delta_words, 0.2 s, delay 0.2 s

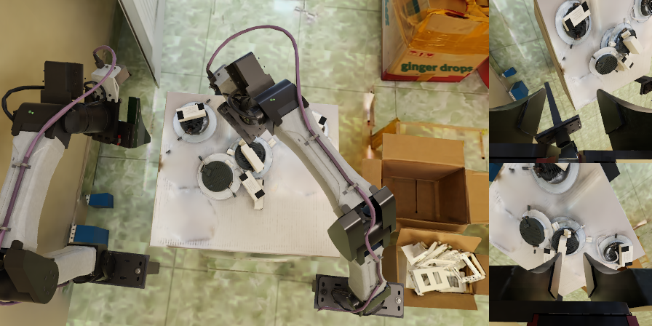R 13 878 312, -30 92 25, 69 3 72, 36. L -249 852 291, 46 82 34, 88 -35 -33, 86. Camera 1037, 0 97 25, 100 0 0

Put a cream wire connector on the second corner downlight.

R left 20 down 24 away 1 cw 8 tipright 3 close 1 L right 0 open 1
